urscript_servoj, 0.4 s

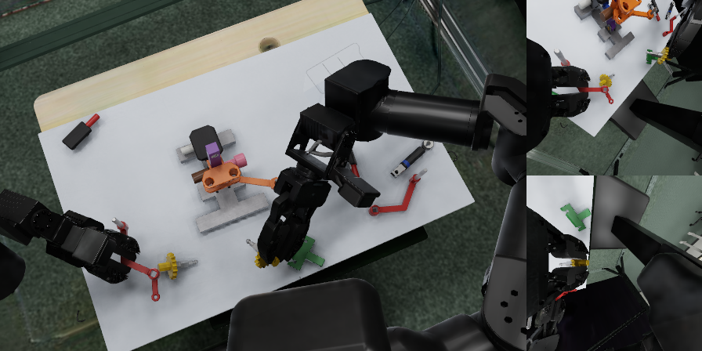R joints -71 -48 91 -95 -12 -63 58, 227 -34 126, -59 60 -54, 11 72 68, 16. L joints -88 68 -102 -106 18 -12 -79, 328 222 79, -34 -32 -88, -70 71 1, 12. Camera 131 40 1046, 25 -12 -96, -39 -92 1
servoj([-1.2329, -0.8330, 1.5819, -1.6553, -0.2082, -1.0940, 1.0106]) # right
rq_move(206) # right
servoj([-1.5403, 1.1900, -1.7743, -1.8574, 0.3108, -0.2071, -1.3806]) # left
rq_move(218) # left

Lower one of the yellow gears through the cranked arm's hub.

servoj([-1.1814, -0.8997, 1.5716, -1.6231, -0.3788, -1.1195, 0.9191]) # right
rq_move(255) # right
servoj([-1.6120, 1.2204, -1.7286, -2.0586, 0.4057, 0.2193, -1.2781]) # left
rq_move(255) # left
